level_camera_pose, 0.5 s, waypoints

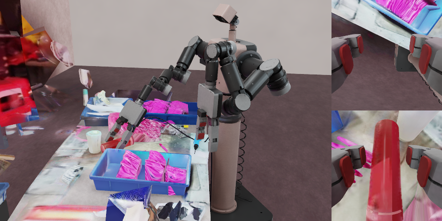R -289 840 1748, -52 78 -35, -63 -7 77, 92. L 179 672 1412, -2 100 3, -33 -3 94, 106. Camera 874, 0 34 94, 100 0 0
R428710687448578465437493577092 L545668603498600503467497594106

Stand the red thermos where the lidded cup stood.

R428710687449578465436493577065
